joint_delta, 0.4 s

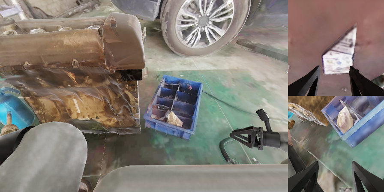R joints 44 53 44 -122 47 40 -66, 364 -311 218, 45 77 -45, 54 -64 -54, 49. L joints 13 84 -42 -61 39 -2 -29, 78 620 30, -6 3 -100, -43 -90 0, 43. Torso joints 26. Base. Camera 62 57 751, 71 1 -71, 0 -100 -2

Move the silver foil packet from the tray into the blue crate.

R500500500500500500500501 L510506494498524480510526 B500500500
